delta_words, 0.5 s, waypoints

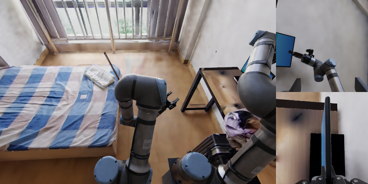R 818 564 685, 12 96 27, 99 -14 5, 9. L 268 731 575, 69 -63 35, -69 -71 9, 88. Camera 769, 1 77 63, 100 -1 0

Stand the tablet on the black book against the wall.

R right 13 down 12 tipright 1 close 9 L right 0 tipaway 0 close 1
